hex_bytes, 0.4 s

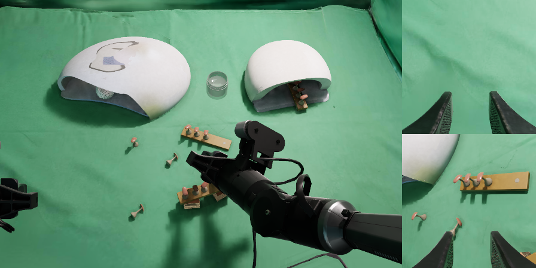R 20 595 290, -38 64 66, 80 59 -11, 29. L -298 527 206, 0 86 50, 100 0 0, 30. Camera 681, 0 86 50, 100 0 0

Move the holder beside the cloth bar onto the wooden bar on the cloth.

82B75788E79C57FA8FB3A800800800800800800B37
